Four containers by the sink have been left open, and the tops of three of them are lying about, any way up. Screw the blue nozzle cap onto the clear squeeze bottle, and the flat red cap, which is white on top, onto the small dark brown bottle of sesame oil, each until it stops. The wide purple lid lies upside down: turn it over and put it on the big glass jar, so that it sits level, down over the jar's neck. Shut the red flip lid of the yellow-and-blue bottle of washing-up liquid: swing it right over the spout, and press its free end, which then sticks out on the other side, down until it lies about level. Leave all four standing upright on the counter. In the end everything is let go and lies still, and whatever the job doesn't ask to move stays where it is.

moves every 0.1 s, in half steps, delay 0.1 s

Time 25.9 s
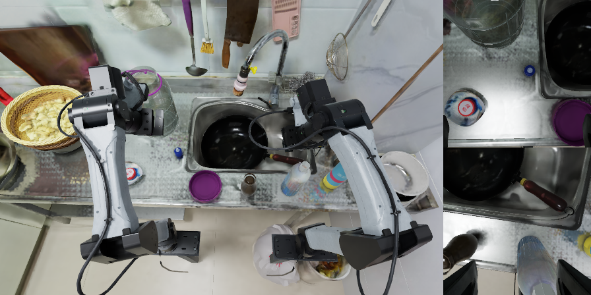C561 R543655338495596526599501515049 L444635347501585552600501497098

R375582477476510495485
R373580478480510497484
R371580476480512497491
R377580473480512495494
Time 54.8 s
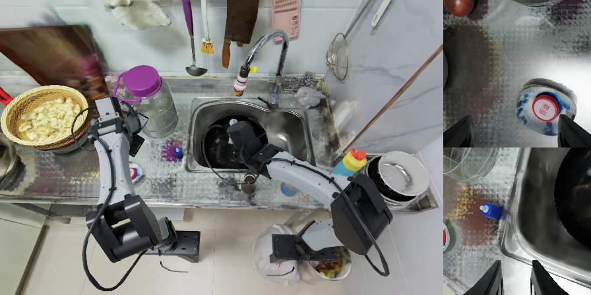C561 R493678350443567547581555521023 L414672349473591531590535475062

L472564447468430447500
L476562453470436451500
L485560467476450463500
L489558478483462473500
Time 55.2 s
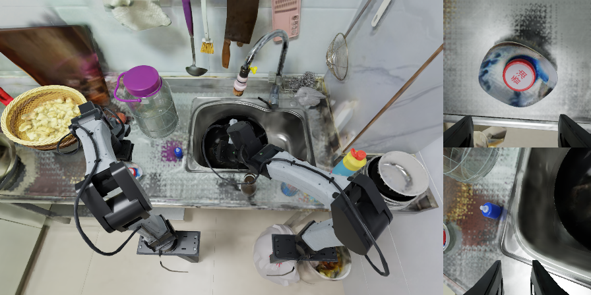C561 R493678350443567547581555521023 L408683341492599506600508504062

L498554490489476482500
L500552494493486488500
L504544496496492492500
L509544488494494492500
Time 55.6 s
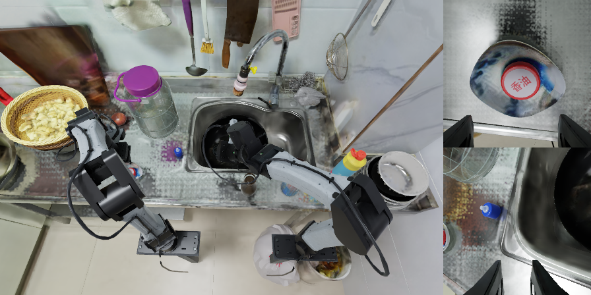C561 R493678350443567547581555521023 L406690342496600504599503512062

L513534483492496492500
L513524483492496492500
L511520483494496494500
L511518483494496494500
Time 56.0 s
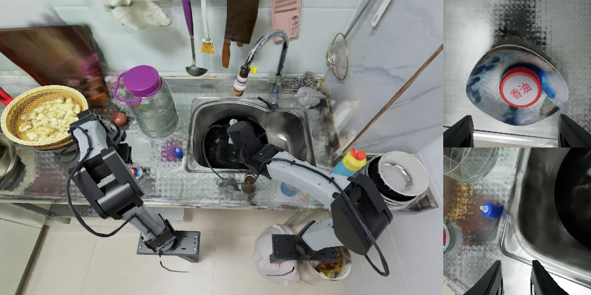C561 R493678350443567547581555521023 L406691342497600503599503513062

L511518481494496494500
L511518481492496494500
L511516481492498494500
L511516483494498494500
L511516483494498494500
L511516481492498494500
L511516481492498494500
L511516483492498494500
L511516483492498494500
L511516481494498494500
L511516483494498494500
L511516481492498494500
L511516481492498494500
L511516483494498494500
L511516483494498494500
L511516481492498494500
L511516481492498494500
L511516483492498494500
L511516481492498494500
L511516483492498494500
L511516481492498494500
L509522482494498494500
L509530484494498492500
L509546484496498490500
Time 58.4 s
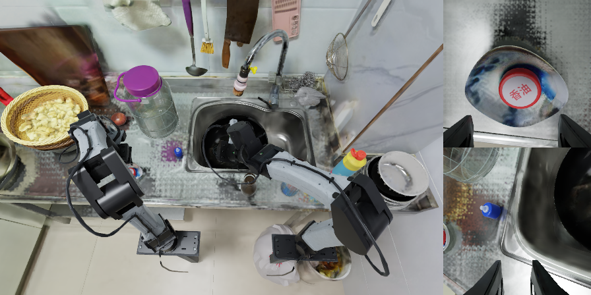C561 R493678350443567547581555521023 L406692342497600504599502513062

L511558481495498488500
L515564479493500486500
L517564479493500486500
L517556481494502490500
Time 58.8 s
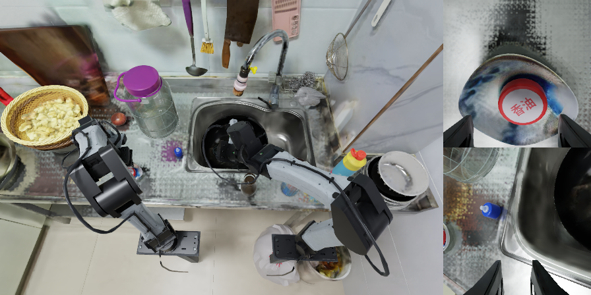C561 R493678350443567547581555521023 L405700342499600506599500515062

L517548481492502490500
L519536481492502492500
L519530483494504492500
L519524483494504494500
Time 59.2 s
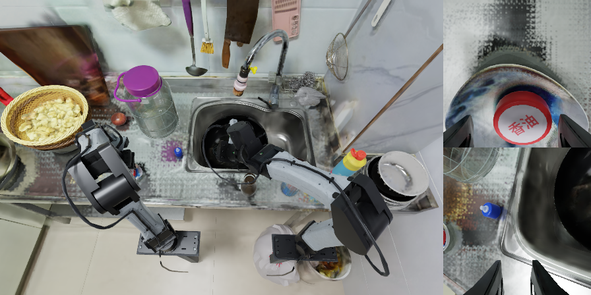C561 R493678350443567547581555521023 L406704342501600505599499515062

L517520483494504494500
L517520483492502494500
L517518483492502494500
L517518483492502494500
L517518483492502494500
L517518483492502494500
L515518483492502494500
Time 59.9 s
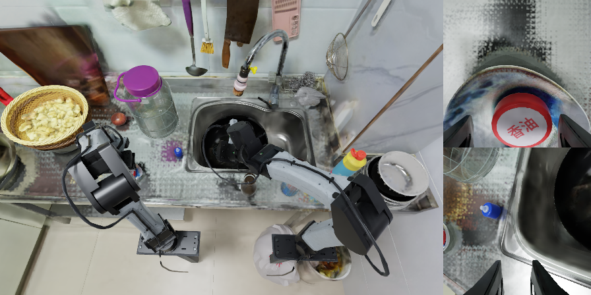C561 R493678350443567547581555521023 L406704342501600505599498515062

L513514485494502494500
L509510488496502496500
L510508490
L510508490
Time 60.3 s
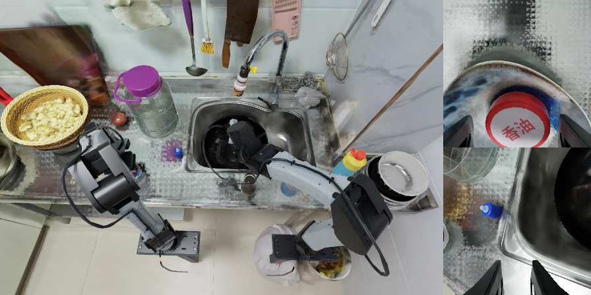C561 R493678350443567547581555521023 L407705341502600504599498515062

L510508490
L510508490
L512508489
L512508489
R506506506500498500500 L509508488
R510510510502496498500 L507510484496500496500
R525526517504488496500 L507510484
R537540524506484494500 L509512482
R549552528506476490500 L509510484
R555560526505470488500 L509510484
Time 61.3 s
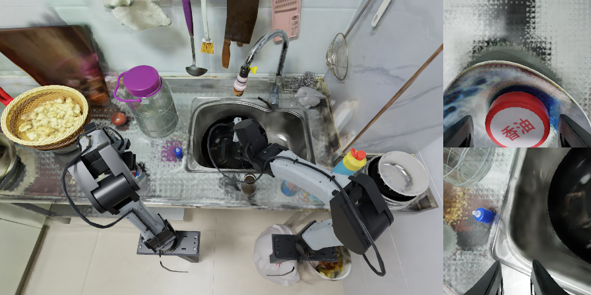C561 R499680355442566548581552526023 L407705341502600504599498514062

R561556521507466486500 L507512484
R565546515509464484500 L507512484
R566526507511464481500 L507514484496500496494
R570516499511464479500 L507516484496500496494
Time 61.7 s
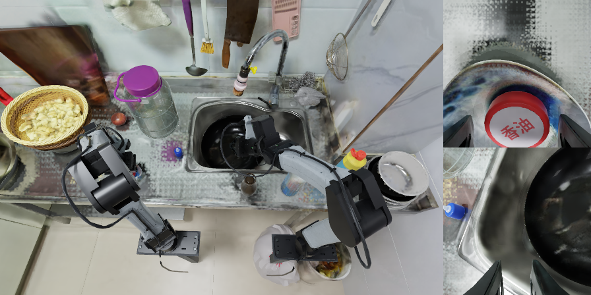C561 R511686359443569544582544537023 L407706341502600504599497514060

R570496495513466477500 L505514488496500498491
R568472497517468477500 L502510494498500498494
R570440501525468475500 L500508494498500498495
R574418509533468473500 L500506496
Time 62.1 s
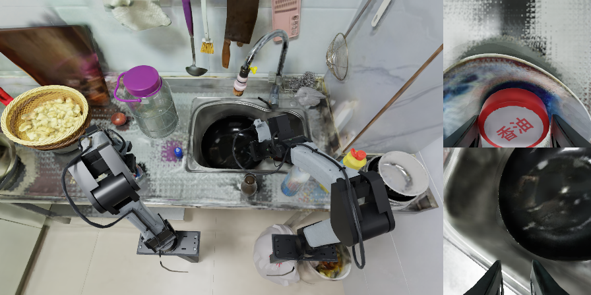C561 R525688356449578536582532547023 L408707340503600502599496514050

R590404504536466464500 L498504496500500500486
R606400499536466456500 L498504496500500500487
R622394499540464448500 L498504496500500500490
R630390496541464442500 L498504496500498500491
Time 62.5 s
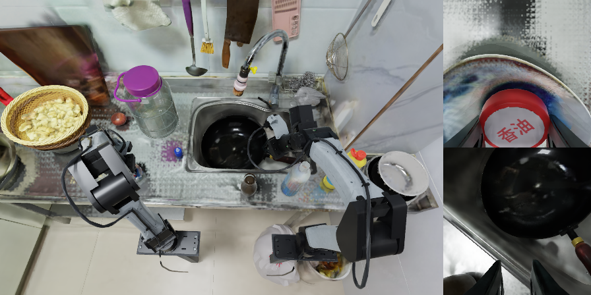C561 R542675352459583538579511560023 L408707340503600502599496514046

R626396494539464440500 L498496496500498500491
R622402495535464440500 L498486498
R600420496528468449500 L500464500
R584436496522474455500 L502440504500500502490
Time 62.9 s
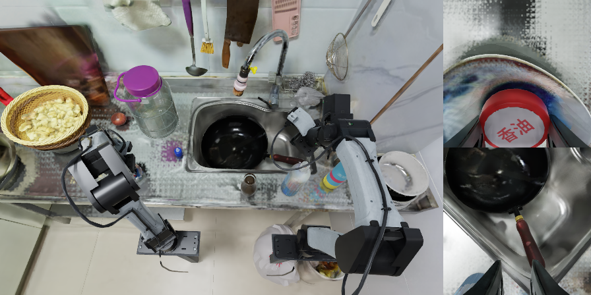C561 R562660350475585547568481570023 L409707339505600501599495514046

R556456498515480467500 L520420507
R538466500511486477500 L534408510506500510490
R522478501507490488500 L578410501506498510490
R514484503506496492500 L608422493503496512490
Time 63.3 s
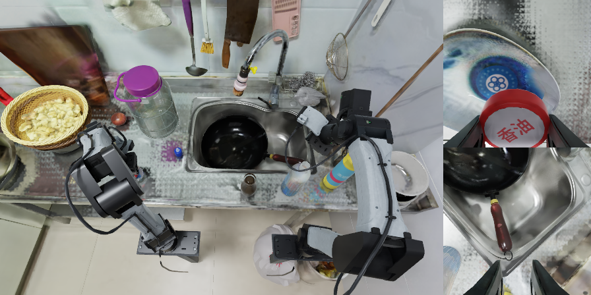C561 R568655349482585550559469574023 L416697337506600498599494512046

R508486502 L635434478500492510490
R506486502 L648450461494490508490
R506486502 L652454455496486508490
R506486504 L650456457498484510490
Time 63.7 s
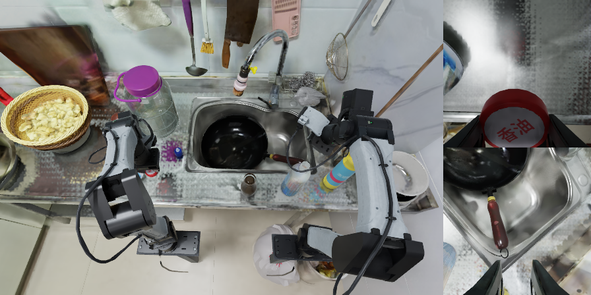C561 R569655349483585550558467575023 L443688333504600497600496506046

R504488504 L650454455500482508490
R504486504 L648456453500478508490
R504488504 L646454456502476506490
R504488504 L649448463508476506490
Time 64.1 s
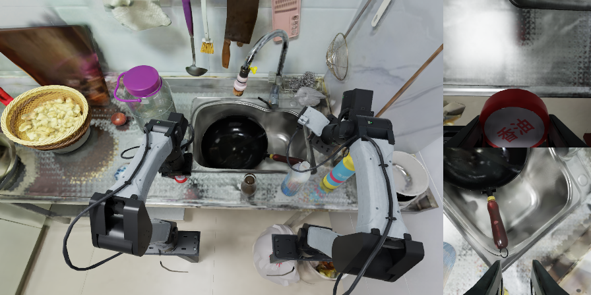C561 R569655349483585550558467575023 L470682324500600492600500502046

R504486504 L649444469512474501490
R504486504 L647448467510474502490
R504488504 L633456470508474502490
R504486504 L621460473510474502490
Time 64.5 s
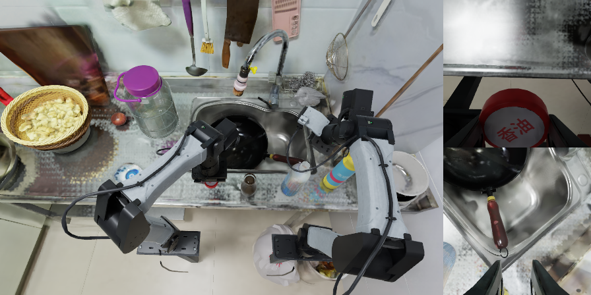C561 R569655349483585550558467575023 L499675317500600497600500504046

R504488504 L600472488510476500490
R504488504 L584482500510480500490
R504486504 L563494517508484502490
R504488504 L551502526508488502490
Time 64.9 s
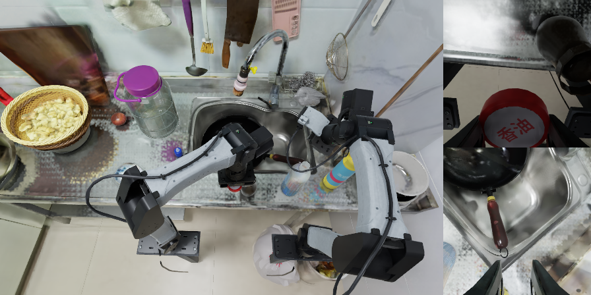C561 R569655349483585550558467575023 L511674315500600497600501510046

R504488504 L535502526508492500490
R504488504 L529498523510494498490
R504486504 L519490517510496498490
R504488504 L513488513510498500490
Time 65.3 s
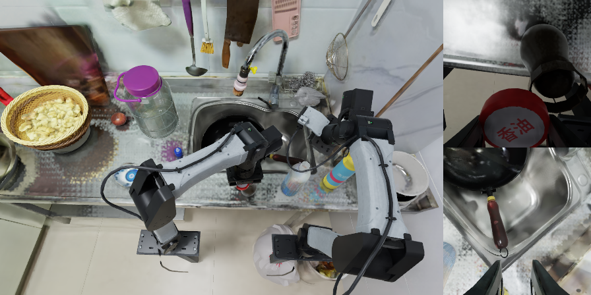C561 R569655349483585551558467575023 L515676318499600497599501513046

R504490502 L508488510508498500490
R504492502 L508488510508498500490
R504492502 L506488510508500500490
R504492502 L506488510508500500490
R504492502 L506488510508500500490
R504492502 L506488510508500500490
R504494502 L506488510508500500490
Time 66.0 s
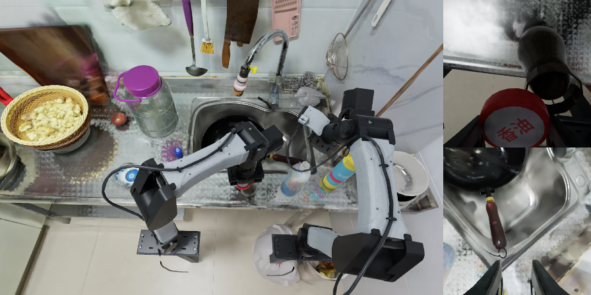C561 R569654349483584551557466574023 L516676318500600497599501513046

R504496500 L504490506508500500490
L502494504
L500496502
L500496502
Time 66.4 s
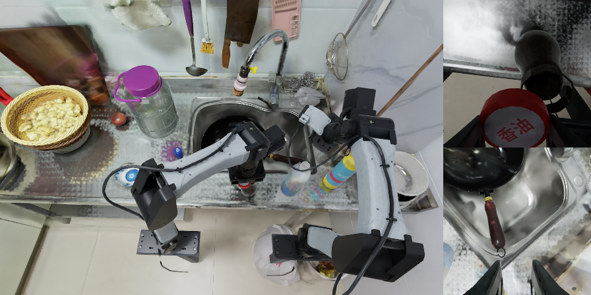C561 R569654349484584551558466574023 L516675319499600500599501513046

L502496502
L502496502
L502496502
hold
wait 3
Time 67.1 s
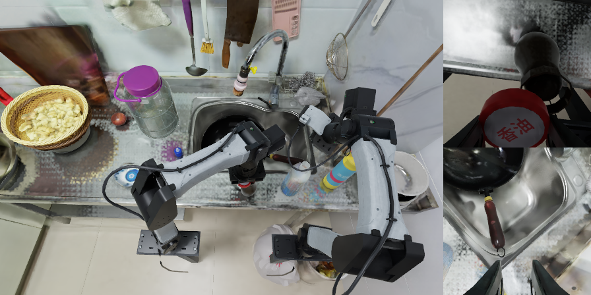C561 R569654349484584552558466574023 L517675319500600501599500513046

hold
L504500502
L510498504498500500490
L520500509
L527502513
L522510509494500504490
L516514505494500504490
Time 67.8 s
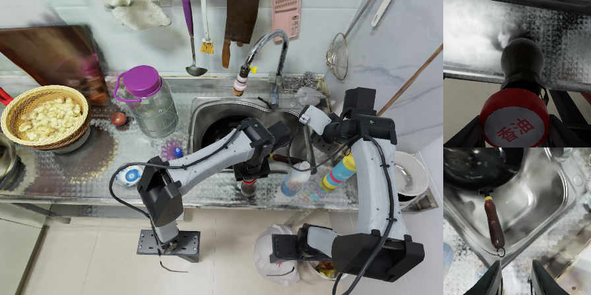C561 R569654349484584552558466574023 L521674322501600502599499513046

L508514500494500504490
L502514496
L500508494
L498506494
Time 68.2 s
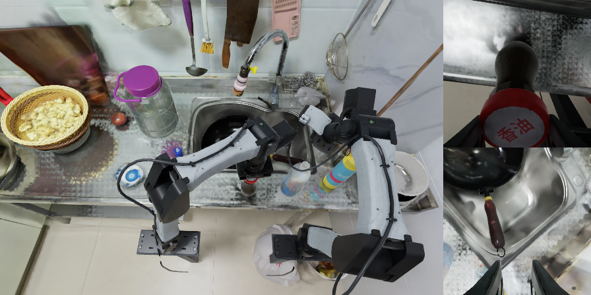C561 R569654349484584552558466574023 L522676323500600501599500513046

L498508494
L498508494
L498508494
L498508494
L498506494
L498508494
L498508494
L498506494
L498506494
L498508494
L498506494
L498506494
L498508494
L498506494
L498506494
L498506494
L498508494
L498506494
L498506494
L498506494
L498506494
L498506494
L498506494
L498508492
L496510490
L496508490
L496508490
L496510492
L496508492
L494510492
L494508492
L494510492
L494508492
L494508492
L494510492
L494510492
L494508492
L494508492
L494508492
L494508492
L494510492
L494508492
L496508492
L496508492
L496508494
L496508494
L496508494
L496508494
L496508494
L496508494
L496504496
L498502496
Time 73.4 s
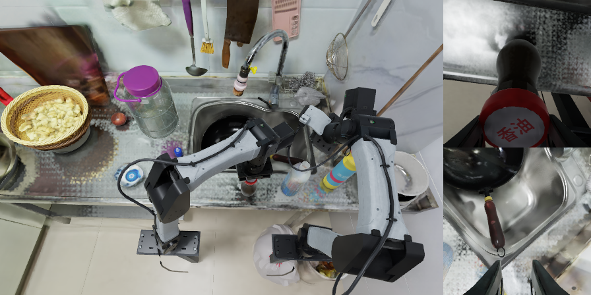C561 R569654349484584552558466574023 L522677322498600500599502513046

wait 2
L498504498
L498506498
L498510502
L498512506500498500490
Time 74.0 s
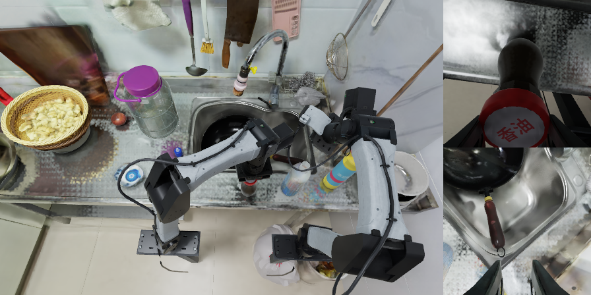C561 R569654349484584552558466574023 L522677322498600499599502513046

L498514504
L500512506
L500508506
L496508504
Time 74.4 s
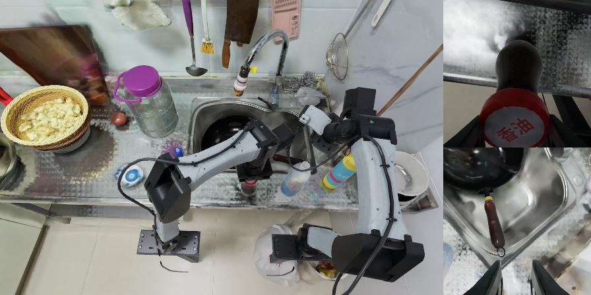C561 R569654349484584552558466574023 L522678322498600500599502513046

L496508504
L496508504
L496508502
L496508504
L496508502
L496508502
L496508502498498500524
L496508502498498500524
L498504502500498500515
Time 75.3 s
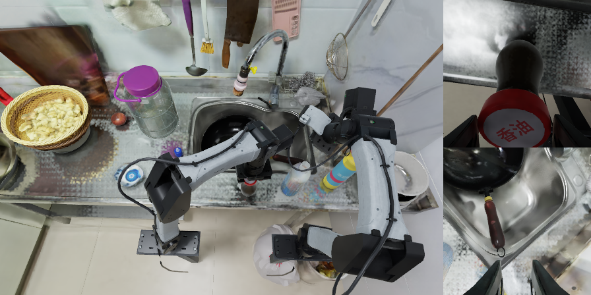C561 R569654349484584552558466574023 L522680322497600499599503513069

L502498506
L502498506
L502498508
L502498508
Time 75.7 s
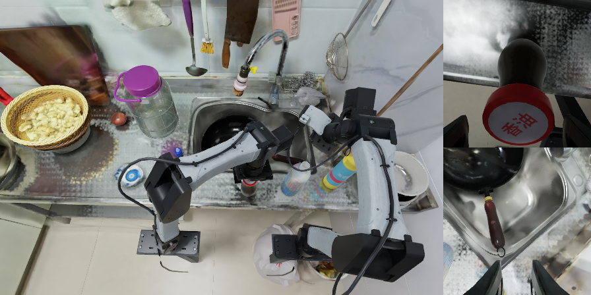C561 R569654349484584551558466574023 L522680321497600499599503513069

L502498506
L502492506
L502484508
L502468506
L506452506504500498500
R488500497498490496500 L510444504518504497500
R476502491496480494500 L510446500532506499500
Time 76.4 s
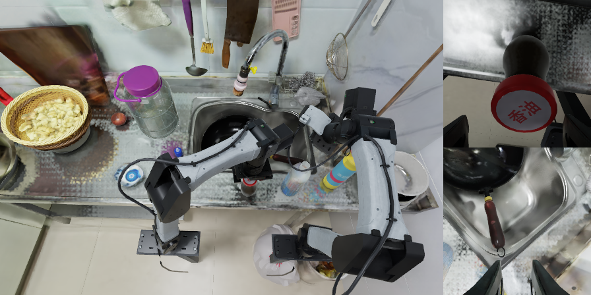C561 R569654349484584551557466575023 L521676321497600499599503513069

R453502480493458484510 L501460488554512504506
R433504473493438476510 L493460486576514505506
R418502466495420470514 L481472485594516508506
R414504462494410464510 L476480491605514509500
